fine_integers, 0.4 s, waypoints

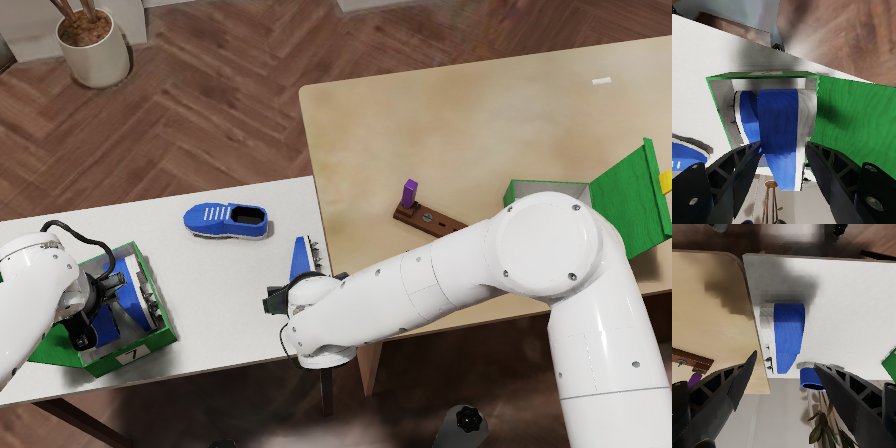R 460 56 83, 57 4 -82, -7 100 0, 71. L 462 405 115, 26 13 -96, -32 95 4, 50. Camera 41 62 1051, 48 -6 -88, -13 -99 0
45995,5565,8330,-930,25327,299,7056,46150,40544,11475,-4547,28180,1277,5007

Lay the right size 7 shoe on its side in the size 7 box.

47597,5567,6014,-950,25394,284,7236,46028,40510,8084,-4553,28217,1302,929
